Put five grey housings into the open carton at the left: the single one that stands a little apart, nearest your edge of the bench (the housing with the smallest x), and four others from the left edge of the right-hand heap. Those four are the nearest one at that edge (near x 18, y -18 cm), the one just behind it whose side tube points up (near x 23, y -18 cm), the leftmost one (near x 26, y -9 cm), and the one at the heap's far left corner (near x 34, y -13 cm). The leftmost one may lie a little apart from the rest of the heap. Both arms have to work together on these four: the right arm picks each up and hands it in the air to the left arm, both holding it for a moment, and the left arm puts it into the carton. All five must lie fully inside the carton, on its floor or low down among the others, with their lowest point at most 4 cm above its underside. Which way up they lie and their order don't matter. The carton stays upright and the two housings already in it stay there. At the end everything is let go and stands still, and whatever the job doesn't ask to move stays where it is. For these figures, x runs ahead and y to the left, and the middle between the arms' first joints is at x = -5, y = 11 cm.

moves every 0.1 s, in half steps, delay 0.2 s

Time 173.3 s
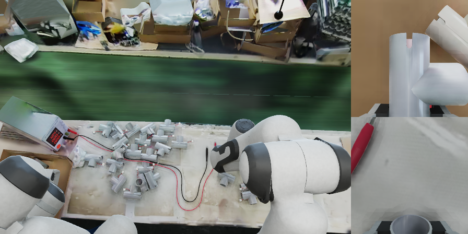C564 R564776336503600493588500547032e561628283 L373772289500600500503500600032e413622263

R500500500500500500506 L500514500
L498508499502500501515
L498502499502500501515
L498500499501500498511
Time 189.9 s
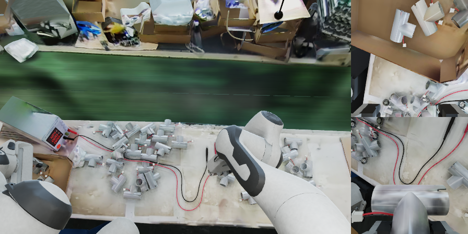C564 R541724304462586466584547525032e559612222 L377728305549587502473512596053e432613248

R436488512491498529500 L565482516504510472500
R436490512491500529500 L565486516502510471500
R435494514491500527500 L566490517502510471500
R436494512493500528500 L565492518502510471500
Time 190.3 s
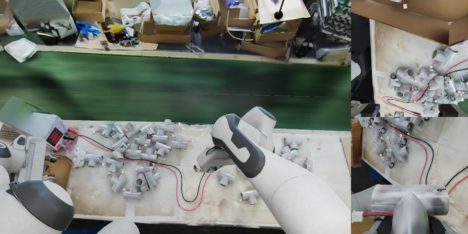C564 R526721306444572460571567521032e560611231 L393724308568573500485514598053e432613249

R436492512493500528500 L565492518502510471500
R436494512491500527500 L565492516502510471500
R435496514491500527500 L566494517504510472500
R433496513493500528500 L566494517504510472500
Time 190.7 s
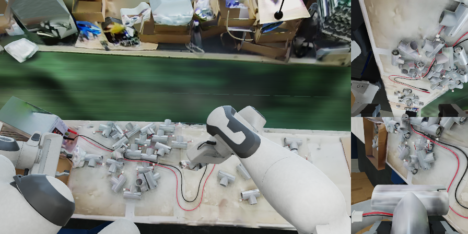C564 R513720308431558456557581517032e560611241 L407722312582557496495514599053e431614252

R435496514493500528500 L566494517502510471500
R436496512491500527500 L565494516502510471500
R435496514491500527500 L564496517502510471500
R435498514493500528500 L564496517502512471500
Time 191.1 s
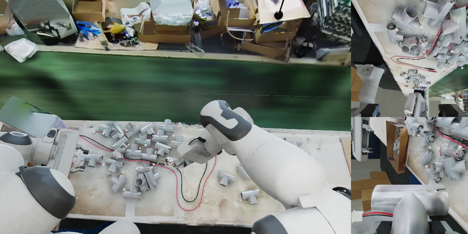C564 R501720310422542454542590512032e558613251 L420721315591542492504511599053e429615257

R435496514493500528500 L565496518502512471500
R435496514493500528500 L565496518502510471500
R462496511495500518500 L535496511502506485500
R467498509496500516500 L530496508501506487500
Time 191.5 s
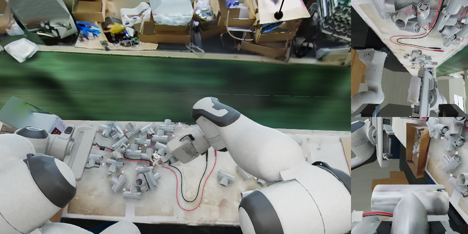C564 R487719313416523451523597507032e555616262 L434720318596522485514507599053e427618263

R466492508497500517500 L532492509502506485500
R457496508496500519500 L545498509499508481500
R474502506497500510500 L523504508499504490500
R483496506498500508500 L513498505499502493500
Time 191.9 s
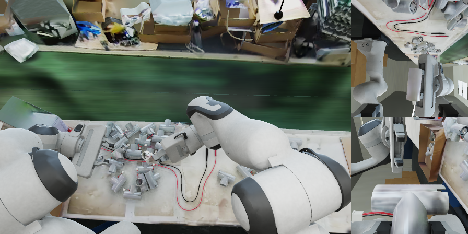C564 R480719314414511451511599503032e553620269 L443719320598511481519503598053e426619267

R483492506500500509500 L512494502501502494500
R478496506500500509500 L523498504499504493500
R482500504499500506500 L519502506499504493500
R486498504499500506500 L511500504498502495500
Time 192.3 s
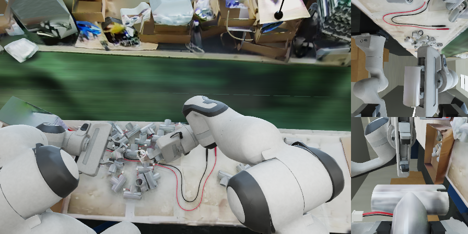C564 R475719315413506450506600502032e551622273 L447718321598505479521501598053e426621270

R486494504499500506500 L510498503500502496500
R484498505499500506500 L514496503500502496500
R484498505499502506500 L517498503500504496500
R489496503 L508500502
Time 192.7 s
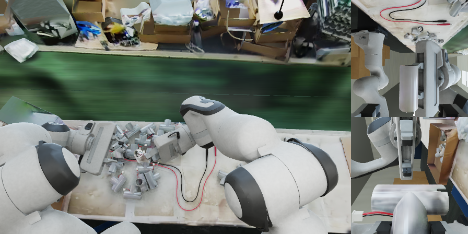C564 R472719315413502450502600500032e551623275 L450718322598501478522500598053e426622272

R497496501
R500496500
R500496500
R500496500
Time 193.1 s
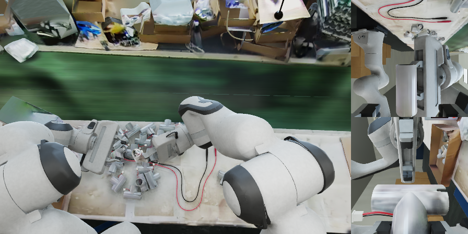C564 R471719316413501451501600500032e550624276 L451718323597501477523499597053e426622272

hold
hold
hold
hold
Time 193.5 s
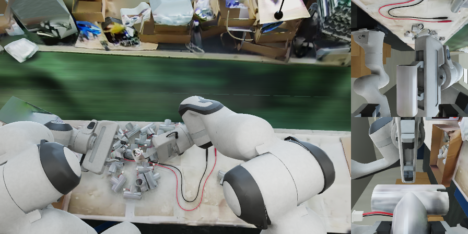C564 R471719316413500451500600500032e550624276 L451718323597500477523500597053e426622273

hold
R486500504 L513504493499500497500
R476500505 L523506488
R473502508 L528508486497498496500
R484504505 L517504494
R490502506 L511500497
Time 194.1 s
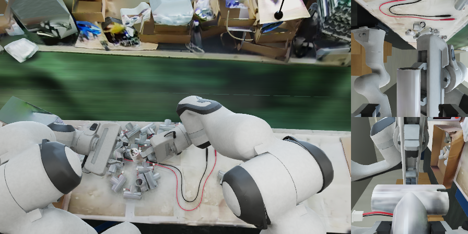C564 R468718316413500451500600500032e550624277 L455719321597498476524501597053e426622273

R488502505 L513498498
R485502506 L518500496
R484502505 L519500495
R486502504 L516500495
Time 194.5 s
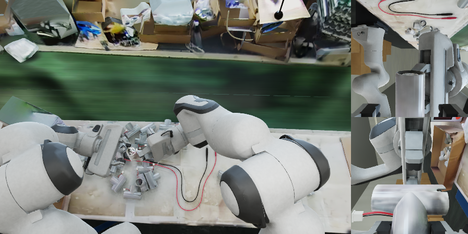C564 R466718317413500451500600500032e549625277 L456719320597498477523501597053e427622273

R486502504 L515500497
R491504504 L510500499500500500495
R495504504 L505500498500500500495
R499502502 L500500500500500500491
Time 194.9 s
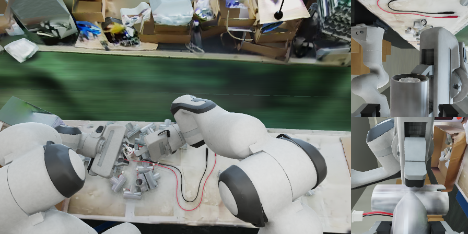C564 R464718317413500451500600500032e548625278 L459719319597498477523501597052e428621272

L500500500500500500491
L500500500500500500491
L500500500500500500491
L500500500500500500495
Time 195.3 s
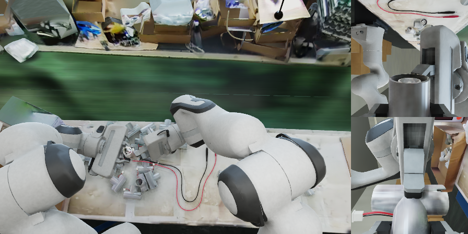C564 R463718317413500451500600500032e548626278 L460719319597497476524501597033e428621272

R499502502500498500520 L500500500500500500491
R501502503500498500520 L500500500500500500495
R517502510500500500514 L486502504500500500495
R534498517 L471502507500500500495
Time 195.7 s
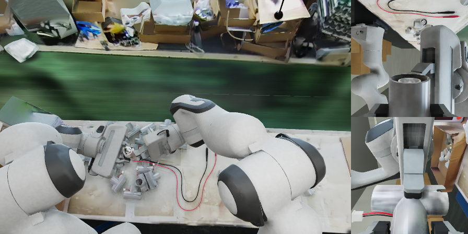C564 R463719318413500451500600500045e548626278 L460719319597497477523501597032e428621272

R552500522502500497500 L456502509502500501506
R555502520501498494500 L451502509503502502500
R559506510502498488500 L450506507511508509500
R560512504503498483500 L449510506515512513500
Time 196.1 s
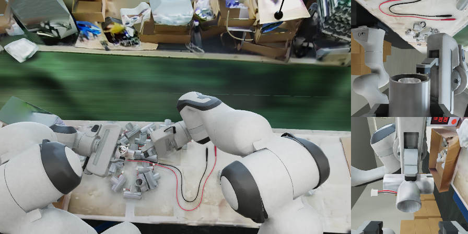C564 R472719322413503451503600501051e550625278 L452720321597499476524500597032e426622273

R563516494505500480500 L448514503518514517500
R561520489504500481500 L447516500520514518500
R561524482503500479500 L449520497521516519500
R560526479504498477500 L451518498521516519500
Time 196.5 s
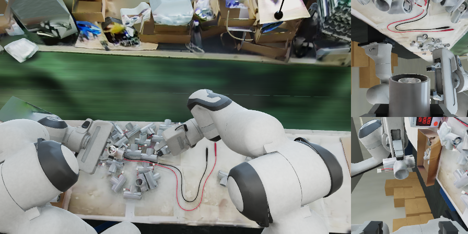C564 R483722322414514451514599503051e553623275 L443722322594511469532492594032e424623273

R558524478505498475500 L456518496520516518500
R557524477505500475500 L459518495520514518500
R559526476505500475500 L459518495521514519500
R559526476505498475500 L459518495521516519500
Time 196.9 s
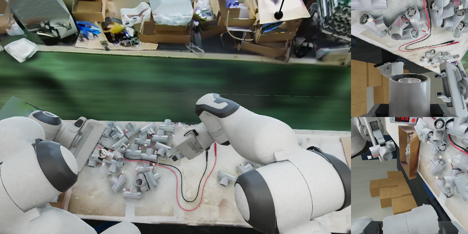C564 R497729318419532451533594506051e556619269 L431727321587531461546483587032e424622272

R558524478504498472500 L460516494521516519500
R558526478505500471500 L462518495521516519500
R559526476507500472500 L462518495521514519500
R560526474506500473500 L462516495520514518500
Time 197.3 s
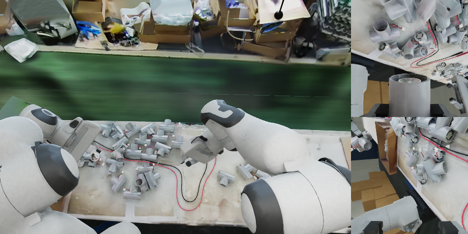C564 R509735314427549452551585509051e558617263 L423730320576549458558477578032e426621270

R559526476504500472500 L462516495520516518500
R561526477505498471500 L464518496521516519500
R558526478505498471500 L466516495521516519500
R558524478505500471500 L464516494521514519500
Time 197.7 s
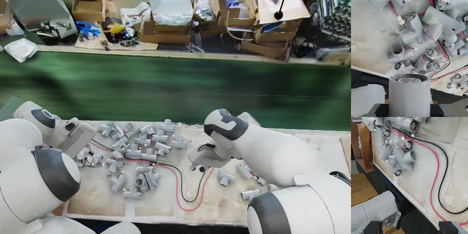C564 R520740310437562454565575511051e559615257 L415733320565563458568475568032e428619267

R561526477505500471500 L462516495521514519500
R561526477505498471500 L462518495521516519500
R561526477505498471500 L463518493521516519500
R561526477506500473500 L462518495521514519500
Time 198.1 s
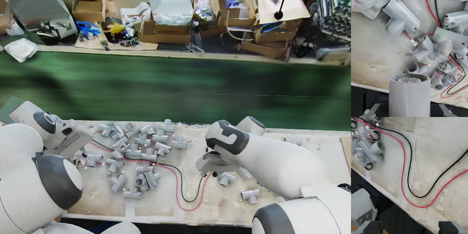C564 R534746305454577457581556515051e560613252 L406737319549579463580475554032e430617263

R561524477506500473500 L460516494521514519500
R561524477504500472500 L460516494521516519500
R560526479504498472500 L459518495521516519500
R560526479506498473500 L460520494521514519500
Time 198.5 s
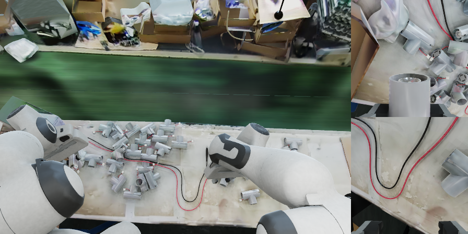C564 R545751301468586459590541516051e561612249 L398741319536589470588479543032e432616260

R563526478505500475500 L457520494521514519500
R563524478505500475500 L457520494521516519500
R563526478504498477500 L455522495521516519500
R563528478504498477500 L453524494521514519500
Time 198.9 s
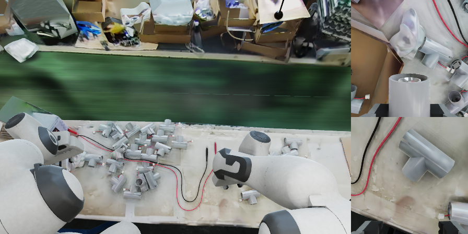C564 R557756297485591462596523517051e562612248 L389745318520596482594486530032e432615257

R557526480503500479500 L455526495518512517500
R547520485503500483500 L463524497513512514500
R536516488502498488500 L470520499510510510500
R520510493501498494500 L485510498508504507500
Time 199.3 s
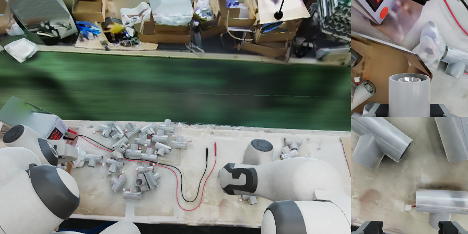C564 R569761293499593464598508518051e564613251 L380749317507600494598495519032e431615258

R518508492 L486508497
R519508495502500497500 L487508499503502502500
R522510494 L484510500
R517510494 L487510499
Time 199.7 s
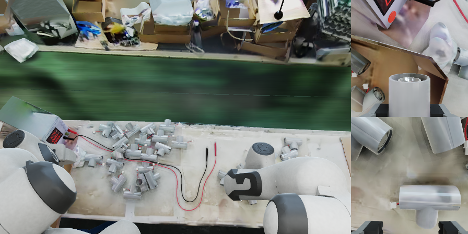C564 R574763291503594465598503518051e565613253 L376752317502600498599498516032e428616260

R513506493499500497500 L488506500502502501500
R515504494 L488504500
R515506494500500496500 L489506499
R514506496 L489506499502500501500
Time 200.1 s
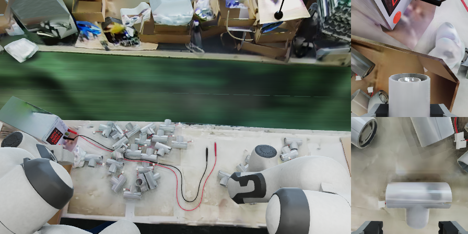C564 R577765290505594465598502518051e567614254 L374753317501600499599499515032e427617261

R506504497 L492504502
hold
hold
hold
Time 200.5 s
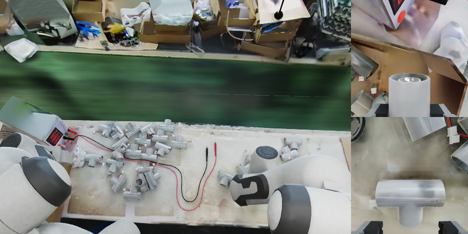C564 R579765289506594465598500518051e567614255 L372754317501600499599499515032e425618262

hold
R501514494502498501500 L500520500502502501500
R501528489 L500540500
R503536486 L501552498
R505528491 L501542503
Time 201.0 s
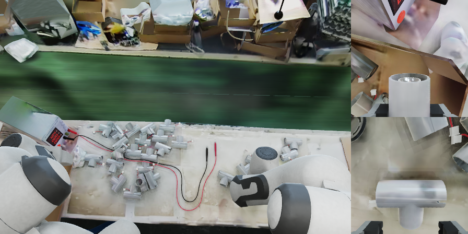C564 R579768288506594466598500519051e568615257 L372758317501600500599499514032e424619264

R505518496 L498526503
R504510497 L497512501
R502510497 L500512500
R501510498 L500514500
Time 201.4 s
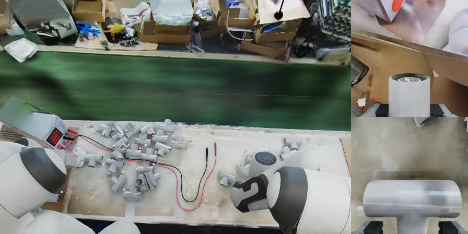C564 R579772286506594466598500519051e570617263 L372764317501600500599499514032e420622269

R502512497 L500518500
R504512497 L497518501
R503510499 L499512502
R501510498 L501514503
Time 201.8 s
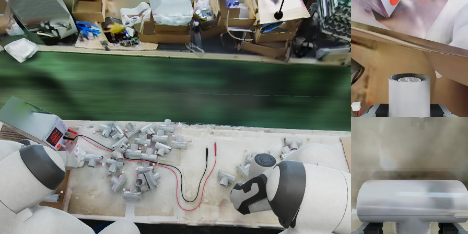C564 R579774285506594466598501519051e570618267 L372768317501600500599499514032e418624271

R501508498 L499512502
R503506499501498498495 L497506501501500503515
R502502501501498498495 L498500499499500502515
R500500500500500500491 L501498498500500500511
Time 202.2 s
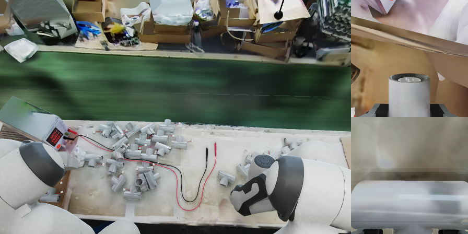C564 R580776285506594466598500519049e571619269 L372770317500600500599500514035e417625272

R500500500500502500491
R500500500500500500495
R500500500500500500491
R500500500500500500491
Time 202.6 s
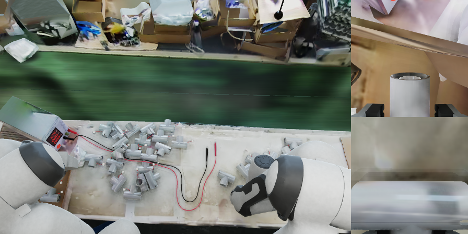C564 R580776285506594467598500519033e571619269 L372770317500600500599500514046e417625272

R500500500500500500491
R500500500500500500495
R500472500500500500495 L500472500
R500442500500500500495 L500444500
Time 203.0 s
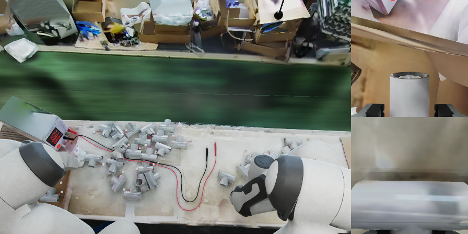C564 R579776285507594467598500519032e570618265 L372770317500600500599500514046e418624271

R495408502500500504506 L504412500496496495500
R488396500499502511500 L509406496491492492500
R462402506496502519500 L525412500486488488500
R440410512497502521500 L538418501484486484500
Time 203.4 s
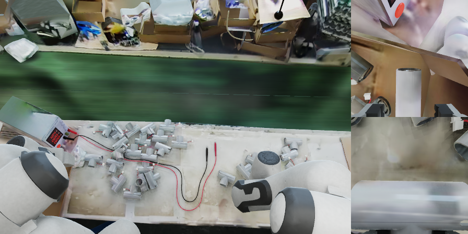C564 R579763286505594467598502519032e567613249 L373757317502600499599498516046e424619264

R416424519498502524500 L554430503481484480500
R409432522499502527500 L557434505481482480500
R407436523498504529500 L560440504482482479532
R407434523496504528500 L560440504482482479532
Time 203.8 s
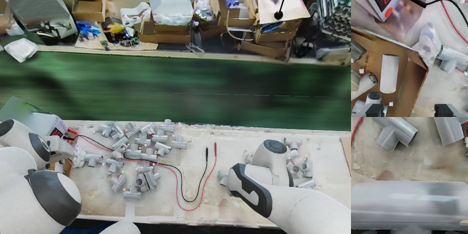C564 R566745289490593466597517517032e564612224 L382740317515598488596489527046e433614254

R417438522496502528500 L553442504481482478520
R425444520499502527500 L548446504480482479500
R434458516499504527500 L543462506481482480500
R438466513499504527500 L542474503481482480500
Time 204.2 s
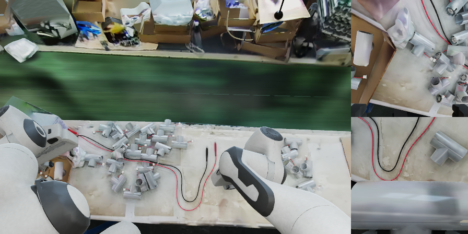C564 R548732293471589464592536515032e567613217 L394728317533592478588479542079e437612250

R437474515496502528500 L542486503482482479500
R436480519496502528500 L540488506481482478500
R434486520497504526500 L540490506480482479500
R435488518499504527500 L540492506480482479500
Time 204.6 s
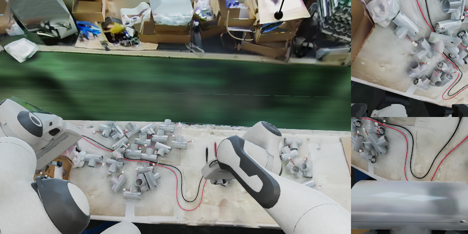C564 R533725297451579463582556512032e569613219 L405722317552580471576472558078e436613252

R434490516499502527500 L542494507481482480500
R435492518499502527500 L543496506481480480500
R432494519497504526500 L543496506481482480500
R432492519498504529500 L541496505482482479500
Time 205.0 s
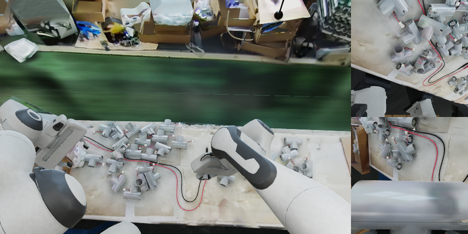C564 R519723300436568464570571509032e569612227 L414721318567567468563471572078e434614256

R432494519498502529500 L540498506481482480500
R434496520499502527500 L540498506481482480500
R434496520497502526500 L541498505481482480500
R432494519497504526500 L544500504481480478500
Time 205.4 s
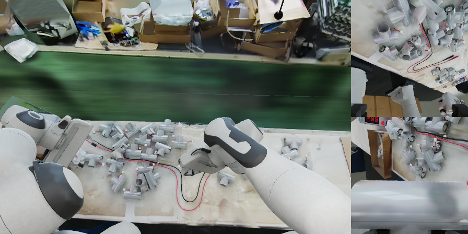C564 R507722303425555464557582507032e566611236 L422720318579553470550472582078e432615259

R434494520499504527500 L541502505481480478500
R433496517499504527500 L541502505481482480500
R433498517499502527500 L541500505481482480500
R434498520499502527500 L543498506481482480500
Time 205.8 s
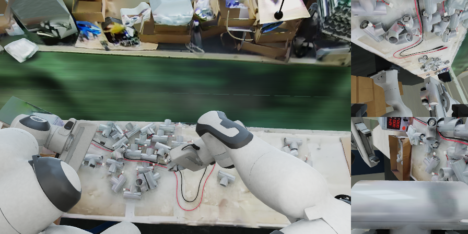C564 R493720307415539466540591504032e560612247 L431719319590535475534477591078e430617262

R433496522497504526500 L541500505480482479500
R432496519497504526500 L541502505480482479500
R438496516498502524500 L538502505483482481500
R448498514499502522500 L532502504486486485500
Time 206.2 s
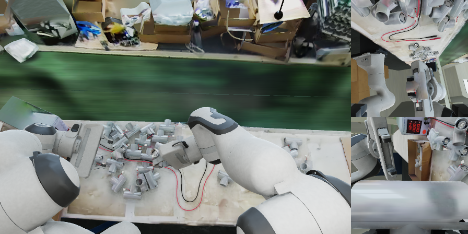C564 R479720311408522467522597502032e552615257 L440719320597518483519487597078e428618264

R461498512499502518500 L526500503488490489500
R478498506500502509500 L514500503494494494500
R481496505500500504500 L510502503496494495500
R481494505501500507500 L510502503496496495500
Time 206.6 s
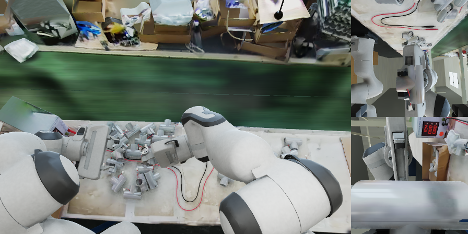C564 R470720313406508468508600500032e546618264 L446718320599507491509495599078e428619266

R476498505501500507500 L513502501494496494500
R482504504499502506500 L511502501495496497500
R484498505 L510502503495496497500
R484494505500500504500 L508502502495496497500
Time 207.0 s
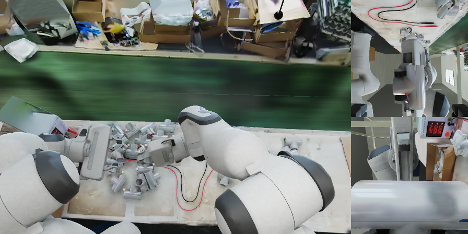C564 R466719314405504469504600500032e545620266 L449718321600503494506497600078e428619266

R484498505500500504500 L511502501496496495500
R485502503499500506500 L508502502
R493500501 L503502502
R497498501
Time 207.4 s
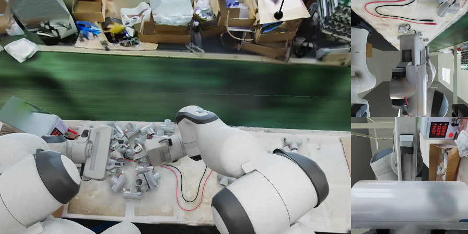C564 R463719315405501469501600500032e543621267 L451718321600500497503500600078e428619266

hold
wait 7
R487500499 L514504499498500499500
R477500501 L526506499
R471500502 L531508497497502498500
